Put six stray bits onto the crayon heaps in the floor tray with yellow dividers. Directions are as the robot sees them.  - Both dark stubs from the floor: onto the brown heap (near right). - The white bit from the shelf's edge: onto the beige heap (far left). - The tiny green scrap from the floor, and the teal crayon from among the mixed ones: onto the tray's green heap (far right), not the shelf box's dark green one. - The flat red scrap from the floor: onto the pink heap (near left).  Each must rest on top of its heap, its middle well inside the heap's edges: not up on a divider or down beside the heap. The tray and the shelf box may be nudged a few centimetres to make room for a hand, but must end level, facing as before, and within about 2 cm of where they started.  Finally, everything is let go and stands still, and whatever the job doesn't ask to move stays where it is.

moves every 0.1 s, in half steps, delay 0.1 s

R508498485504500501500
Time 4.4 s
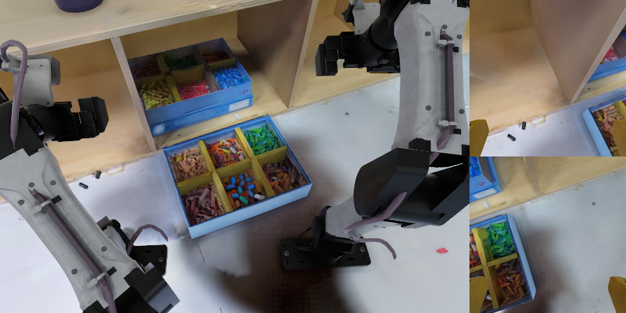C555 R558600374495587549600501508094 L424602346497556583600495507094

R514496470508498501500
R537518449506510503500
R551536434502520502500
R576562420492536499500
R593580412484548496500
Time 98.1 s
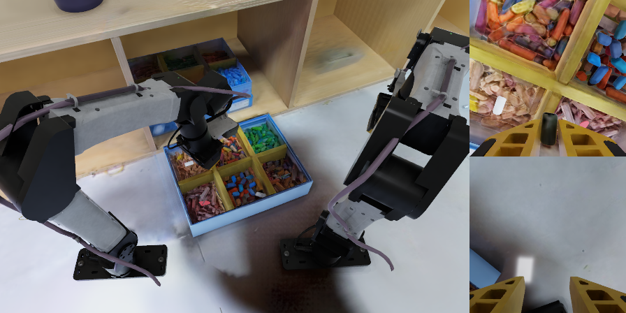C555 R586634359505599515593500464034 L487652352511599510571499430012

L676470510498552516490
L662482510500544514490
L650492511502540512490
L604534510503530510490
L567570509505524507490
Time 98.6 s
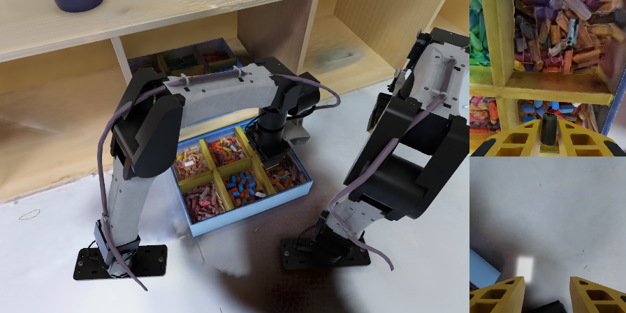C555 R586634359505599515593500464034 L521652352500600499545499411012

L527576508505514507490
L511566508505508505490
L495548503499502504490
L491536505496500501490
L494524503
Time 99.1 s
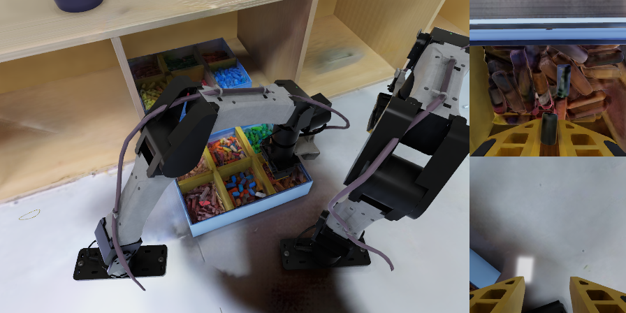C555 R586634359505599515593500464034 L527665353499600499539500408012

L495518503
L497512504
L497510504
L497508504
L497508504
L497508504
L497508504
L497508504
L495506503
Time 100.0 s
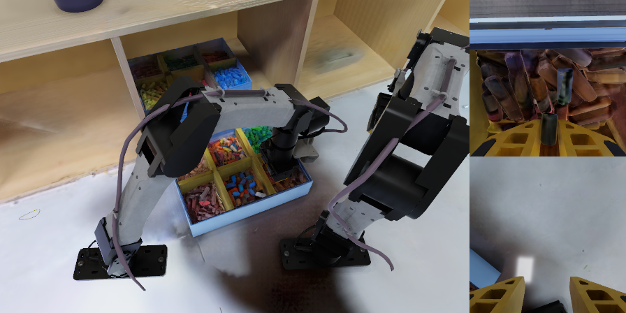C555 R586634359505599515593500464034 L526667353498600499539499408011

L498504502
hold
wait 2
L500500500500500500514
L500500500500500500509
L500500500500500500506
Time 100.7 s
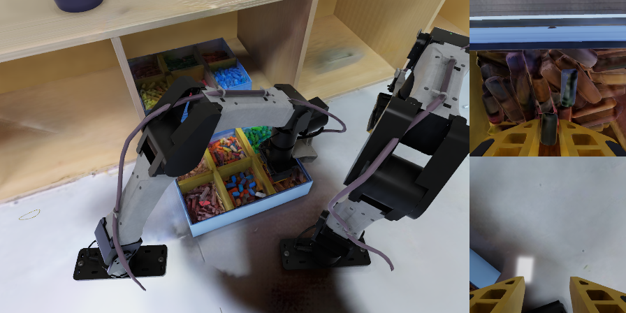C555 R586634359505599515593500464034 L526668353498600498539499408017

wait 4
L506474503505500497500
L511448508507500491500
L511432508507500491500
L513418508507500491500
L505386509510496487500
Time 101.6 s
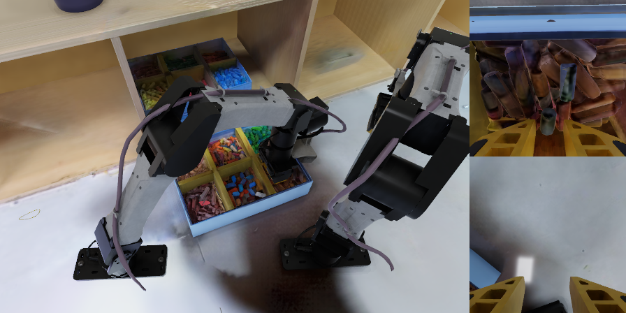C555 R586634359505599515593500464034 L525667352497600497539499408020

L495364507510490485500
L444370498513484482500
L402384494515476478500
L353402482513470482500
L342418478510466483500
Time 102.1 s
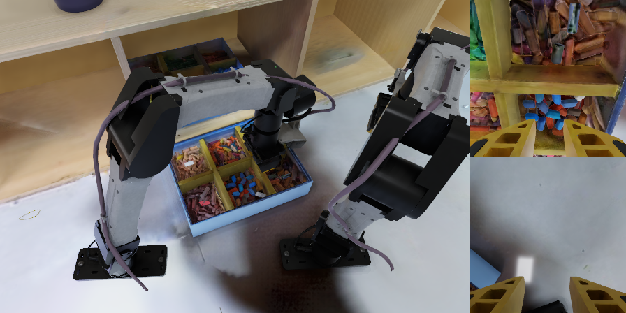C555 R586634359505599515593500464034 L512651351500600499546499411020

L336430471510468487500
L335432465510470489500
L336434463510470489500
L339438466512470489500
L347442467512472489500
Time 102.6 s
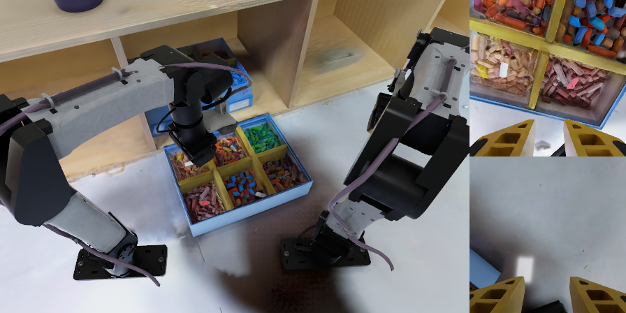C555 R586634359505599515593500464034 L476638345506600504567499426020

L353446468512476489500
L371456470511484491500
L389466472511494493500
L418490483511502495500
L439506491512508498500
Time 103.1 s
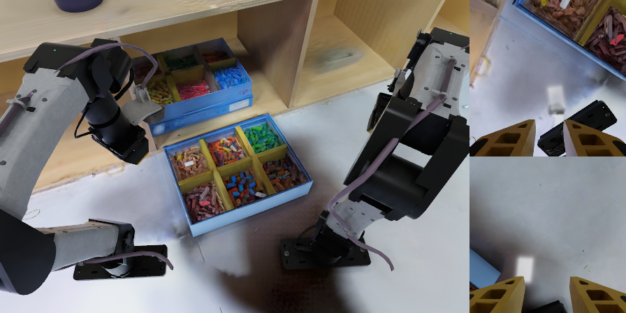C555 R586634359505599515593500464034 L446629340509599511583499444020

L469516494510512499500
L486516496508512499500
L498516498502510498500
L502516500498506498500
L504508501
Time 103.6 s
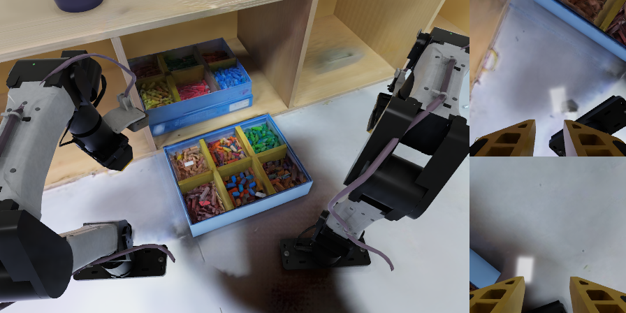C555 R586634359505599515593500464034 L439634339510599512581499442020

hold
L502496500
L502494500
L502496500
L502494500
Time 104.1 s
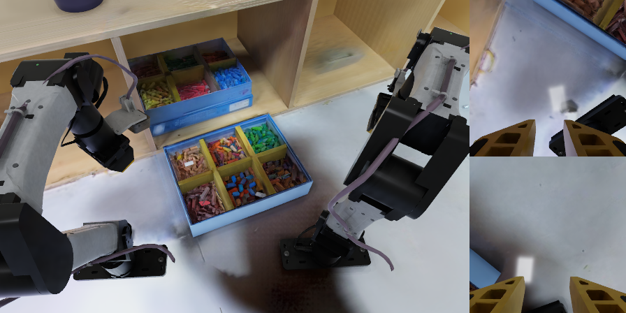C555 R586634359505599515593500464034 L439635339510599510581498441020

L502494500
L502496500
L502496498
L502496498
L502496498
